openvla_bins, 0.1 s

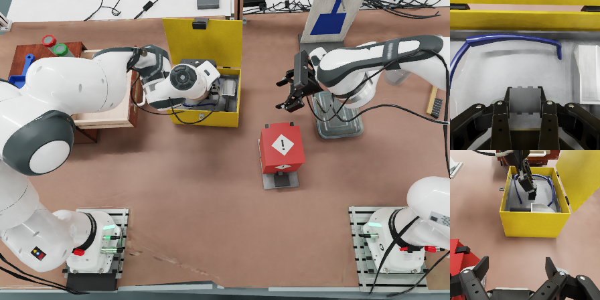R 188 -194 973, -66 18 73, 9 -95 31, 88. L -80 -228 1064, 9 -11 99, 99 5 -9, 35. Camera 1038, -5 -32 -95

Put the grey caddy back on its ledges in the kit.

128 128 128 128 128 128 254 128 128 128 128 128 128 0
